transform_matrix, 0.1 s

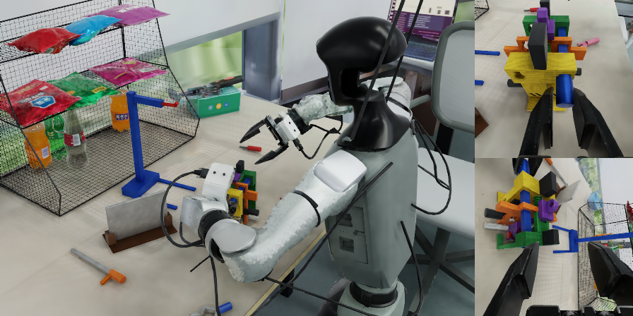R 277 -64 152, 52 71 -48, 64 6 77, 54. L 247 69 88, 16 -85 -50, -98 -20 2, 17. Camera -261 819 710, 48 -73 -49, -84 -55 0
right matrix: -0.568 0.639 0.519 0.277 0.707 0.056 0.705 -0.064 0.421 0.767 -0.483 0.152; gripper: 0.054
left matrix: 0.113 -0.980 0.163 0.247 -0.491 -0.198 -0.848 0.069 0.864 0.015 -0.504 0.088; gripper: 0.017

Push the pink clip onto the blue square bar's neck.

right matrix: -0.697 0.567 0.439 0.279 0.656 0.256 0.710 -0.074 0.290 0.783 -0.550 0.151; gripper: 0.055
left matrix: 0.112 -0.980 0.162 0.247 -0.491 -0.197 -0.849 0.069 0.864 0.015 -0.503 0.088; gripper: 0.000
